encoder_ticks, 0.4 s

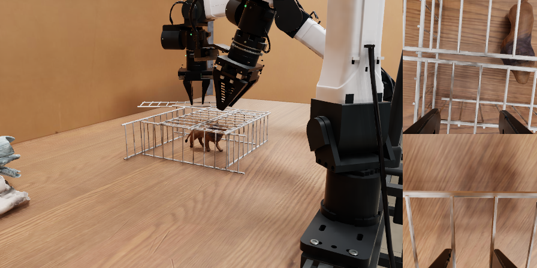R joints 8 144 136 -81 4 69, 486 -199 77, 2 -7 -100, -88 -48 2, 27. L joints -43 92 67 -51 -15 -46, 271 49 123, 34 2 -94, 8 -100 1, 42. Camera -53 709 243, 49 -84 -24, -87 -50 0
2135,3682,3591,1125,2091,2830,27,1560,3100,2813,1465,1883,1520,42

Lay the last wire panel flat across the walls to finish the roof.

2160,3648,3643,1076,2085,2683,14,1614,2991,2752,1409,1864,1461,43
